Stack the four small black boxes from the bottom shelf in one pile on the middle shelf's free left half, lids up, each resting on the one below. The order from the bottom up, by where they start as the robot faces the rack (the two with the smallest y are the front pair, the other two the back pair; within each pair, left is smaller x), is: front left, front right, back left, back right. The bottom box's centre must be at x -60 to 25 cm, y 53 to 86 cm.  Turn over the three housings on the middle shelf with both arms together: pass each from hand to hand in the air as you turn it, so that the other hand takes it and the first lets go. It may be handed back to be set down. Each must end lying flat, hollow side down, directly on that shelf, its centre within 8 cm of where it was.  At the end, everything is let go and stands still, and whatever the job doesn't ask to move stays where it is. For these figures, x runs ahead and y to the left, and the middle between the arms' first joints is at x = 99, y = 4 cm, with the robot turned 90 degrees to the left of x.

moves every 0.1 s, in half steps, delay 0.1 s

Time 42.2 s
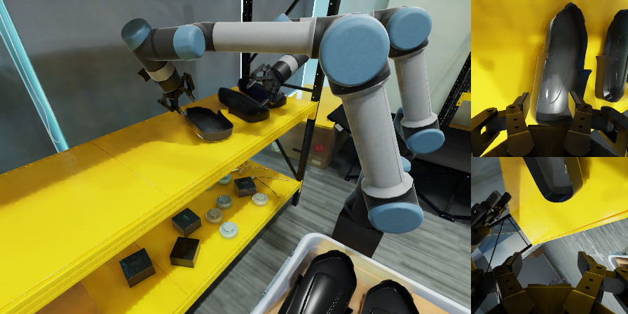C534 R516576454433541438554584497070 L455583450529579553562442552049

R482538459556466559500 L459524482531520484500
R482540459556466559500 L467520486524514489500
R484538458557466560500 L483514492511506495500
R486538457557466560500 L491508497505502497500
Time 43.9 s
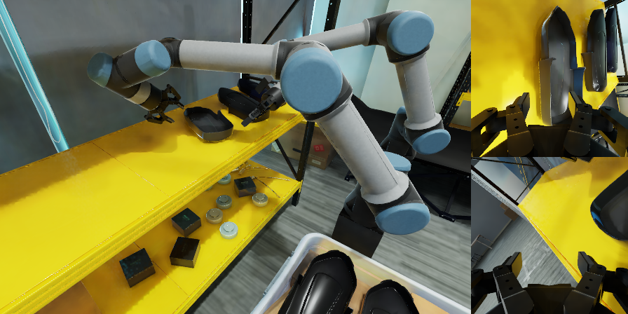C534 R510591439431533436470568567070 L450589449541567562561429536049

L553570575
L548562572
L540548560
L530532545
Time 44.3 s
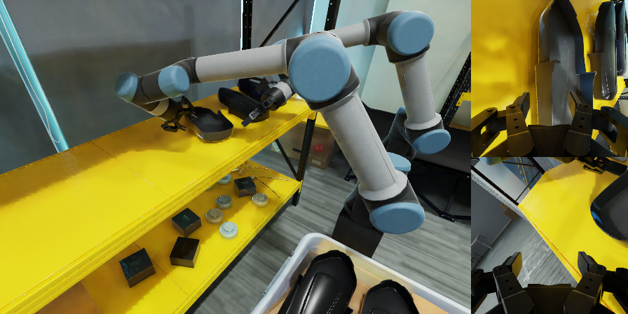C534 R510591439431533436470568567070 L458603461541566563561429535049

L528528539
L520518530
L517512525
L510502515501500502460
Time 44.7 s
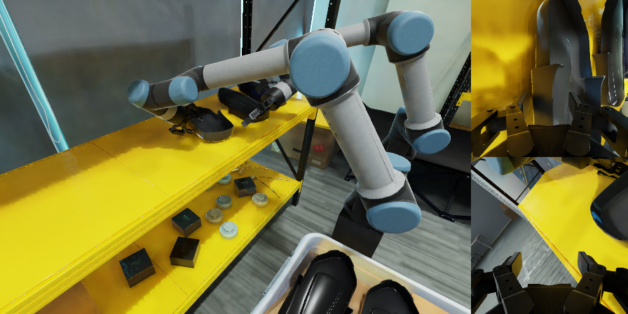C534 R510591439431533436470568567070 L462608467541566563561429535049

L508496509501500502460
L506494506501502502460
L505492504499502503463
L505492504499502503463
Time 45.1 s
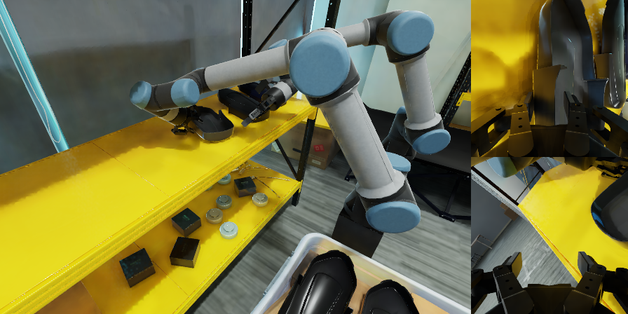C534 R510591439431533436470568567070 L462609467541566563561429535037

L503492505501500502463
L502494503
L501496502
hold
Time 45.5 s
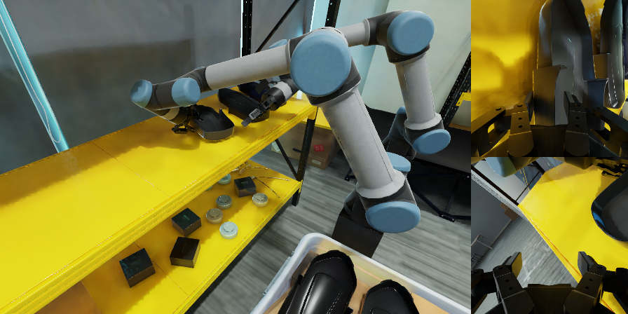C534 R510591439431533436470568567070 L463608468541566563561429534037

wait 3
L500470500
L500442500
L499428498496498501490
L497436499491496504490
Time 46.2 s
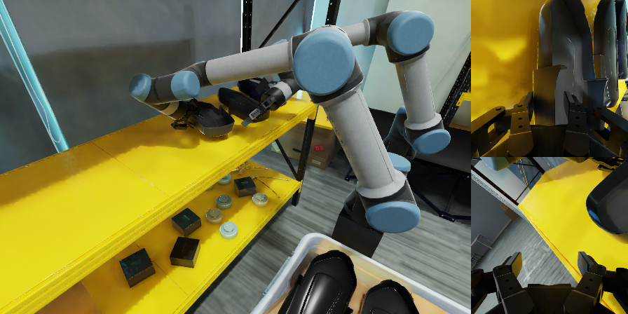C534 R510591439431533436470568567070 L463600468541566563562429535037

L488442493474488512490
L482442488461480521490
L475436481445468529490
L473432477440460533490
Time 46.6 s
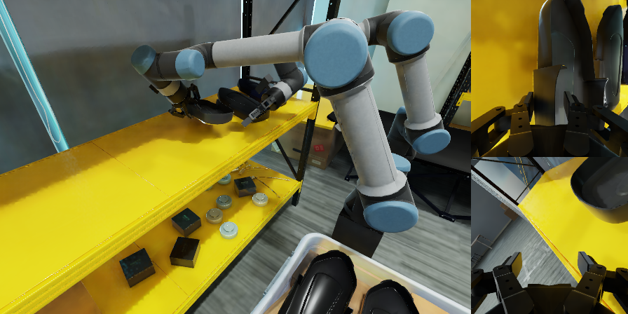C534 R510591439431533436470568567070 L461592466529579553563442551036

L474436472437456535490
L476442468437454535490
R487494506509498513500 L480452463437454535490
R474488512517498525500 L481456460437454535490
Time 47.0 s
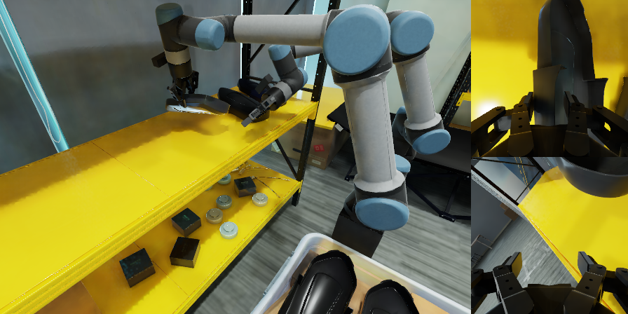C534 R510590439430532436469567567070 L456579460496599516550488586036

R452478522533498545500 L484460458438456537490
R441472530541500554500 L487460458439456538490
R431466537548502562500 L491462461443458538490
R431466537548504562500 L492464462446462538490
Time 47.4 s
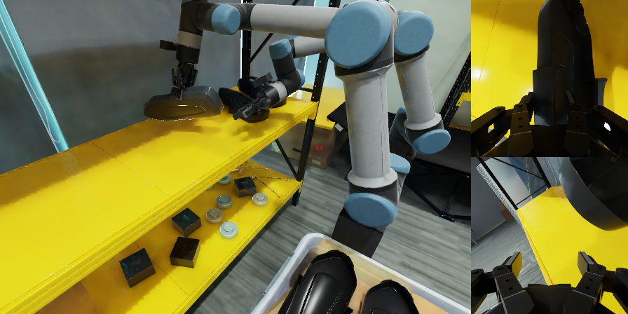C534 R500586444422523442452537579070 L453572452474593474523532592036

R431470534548506557500 L494470470458472531490
R433474530545506554500 L496478479469480526490
R448482523534506540500 L499492491486490512490
R461486517524504529500 L499500498493496504490
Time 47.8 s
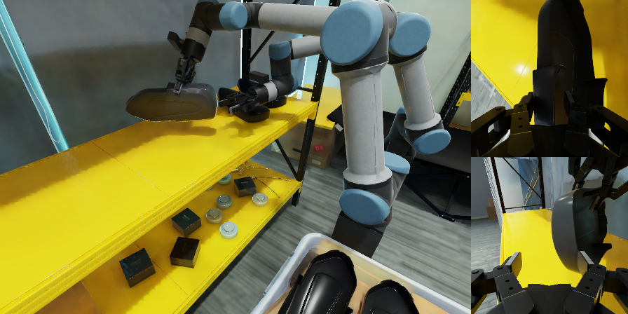C534 R488581449414511450449497586070 L453568448465580451502553585036

R481492508512502514500
R492496503506502506500
L498504501
L498504501
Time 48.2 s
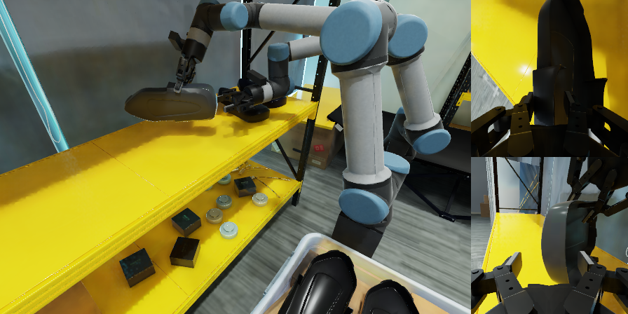C534 R486580450413508451451490586070 L453567448465580451502553585036

hold
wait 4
R483500489503500501500
R466500482507500500500
R451502473509500499500
